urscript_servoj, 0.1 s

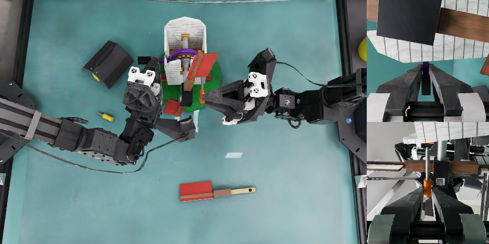R joints -4 21 57 -2 -91 101, 17 -44 178, 3 97 26, -17 26 -95, 9. L joints -15 21 26 82 83 -49, 101 62 149, 95 -24 -18, -18 1 -98, 8. Camera -165 -11 786, 22 2 -98, 1 -100 -2
servoj([-0.0757, 0.3592, 0.9959, -0.0325, -1.5811, 1.7674]) # right
rq_move(222) # right
servoj([-0.2602, 0.3579, 0.4517, 1.4306, 1.4419, -0.8586]) # left
rq_move(226) # left

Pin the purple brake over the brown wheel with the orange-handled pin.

servoj([-0.0796, 0.3644, 0.9927, -0.0360, -1.5790, 1.7696]) # right
rq_move(255) # right
rq_move(255) # left
